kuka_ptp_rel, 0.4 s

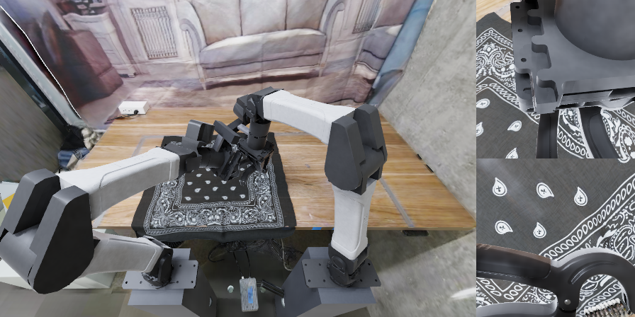R joints 35 111 99 -72 -2 -13, 288 -52 118, 7 9 -99, 75 -66 0, 18. L joints -27 72 45 -12 21 15, 282 52 117, 49 -64 -59, -79 -61 1, 50. Camera -144 25 618, 69 1 -72, 0 -100 -2

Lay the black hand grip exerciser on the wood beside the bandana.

R: PTP_REL {A1 0.00, A2 -0.15, A3 0.00, A4 0.00, A5 0.00, A6 0.00}
R: GRIP(0.0)
L: PTP_REL {A1 0.14, A2 0.03, A3 0.20, A4 -0.27, A5 0.33, A6 0.09}
L: GRIP(50.6)
